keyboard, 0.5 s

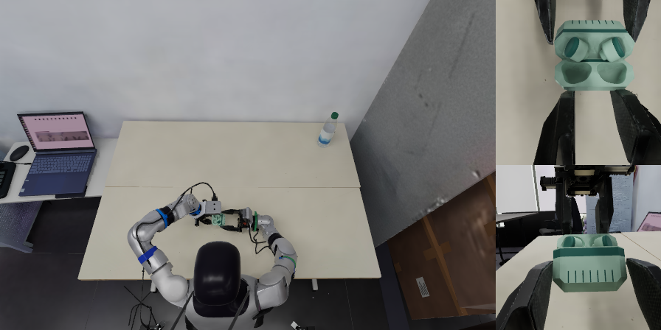R -75 1053 388, -99 -16 -1, -1 1 100, 53. L -126 1044 387, 39 92 -1, 3 -2 -100, 25. Camera 1150, 2 85 52, 100 -2 0

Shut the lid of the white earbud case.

R> f1 x41 L> d13 r13 w1 x1
